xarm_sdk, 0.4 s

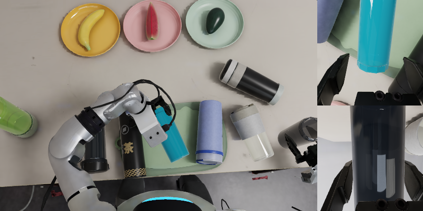R 231 -381 82, 84 28 -46, -32 95 1, 62. L 267 20 96, -12 -37 -92, -40 87 -30, 79. Camera 76 16 939, 27 0 -96, -1 -100 0
right.set_servo_cartesian([230.6, -380.8, 82.5, 179.3, 62.6, -162.2])
right.set_gripper_position(640)
left.set_servo_cartesian([267.3, 19.8, 95.5, -161.9, -14.4, -160.0])
left.set_gripper_position(813)

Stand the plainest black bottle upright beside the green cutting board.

right.set_servo_cartesian([230.1, -380.9, 81.7, 178.6, 62.6, -162.9])
right.set_gripper_position(847)
left.set_servo_cartesian([267.1, 17.2, 87.9, -161.9, -14.2, -159.9])
left.set_gripper_position(803)
